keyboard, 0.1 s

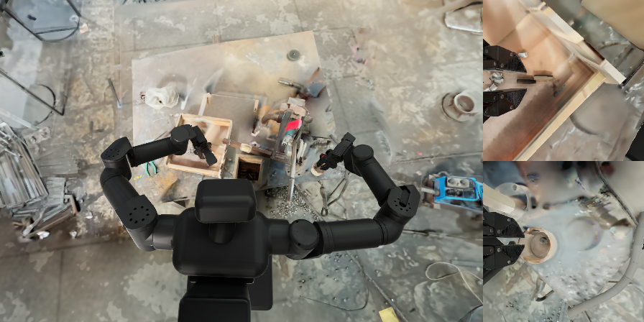R 430 1147 335, -2 100 3, 75 4 -66, 11. L -179 1206 415, 1 100 -1, -84 0 -55, 26. Camera 1254, 1 95 30, 100 -1 0

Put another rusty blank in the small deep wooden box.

R> d1 f1 w1 k1 x11 L> s1 x1
